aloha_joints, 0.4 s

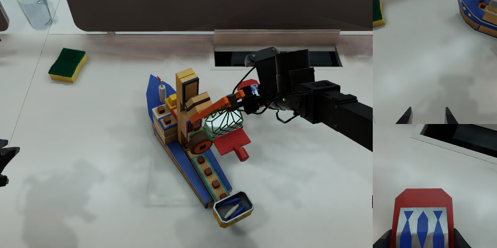R joints 13 118 85 -11 -6 -8, 535 -158 82, 64 27 -72, 39 -92 1, 53. L joints 25 63 50 -38 39 41, 306 322 188, 67 -37 -64, -49 -87 0, 28. Camera -3 -8 719, 57 2 -82, 3 -100 0
[0.428, 1.095, 0.876, -0.670, 0.680, 0.708, 0.31, 0.222, 2.052, 1.489, -0.196, -0.102, -0.131, 0.60]

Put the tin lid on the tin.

[0.428, 1.095, 0.876, -0.670, 0.680, 0.708, 0.31, 0.143, 1.924, 1.372, -0.276, -0.387, -0.456, 0.14]
